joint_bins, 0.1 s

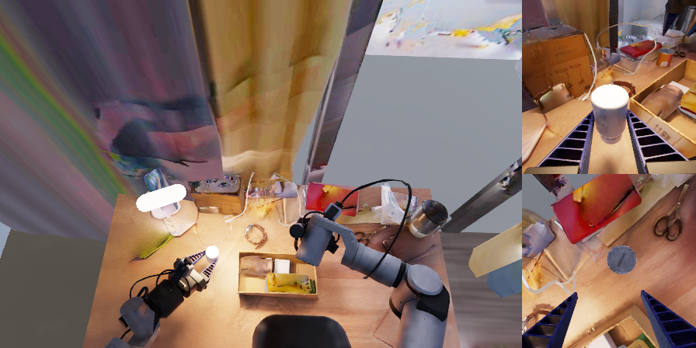R joints -69 -40 63 -93 -45 86 14, 474 -139 141, 42 -18 -89, -58 -81 -11, 81. L joints 7 54 -23 -102 163 16 -143, 389 206 130, 76 -60 -27, -62 -78 -2, 42. Camera 72 35 1328, 46 1 -89, 3 -100 0

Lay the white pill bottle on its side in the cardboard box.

124 125 133 131 128 127 120 201 128 128 128 128 128 128 128 0
